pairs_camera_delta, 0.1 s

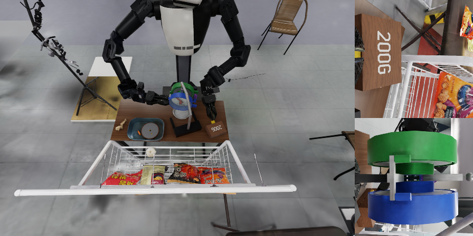R -45 -113 934, 99 17 -3, -16 87 -46, 11. L 246 3 961, 25 96 15, -95 27 -15, 8. Camera 953, 0 -46 -89

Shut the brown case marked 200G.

R: position x=+0 y=+0 z=+0 grip=-11 | L: position x=-2 y=-17 z=-9 rotation rx=-1.5 ry=+2.0 rz=+6.2 grip=+6
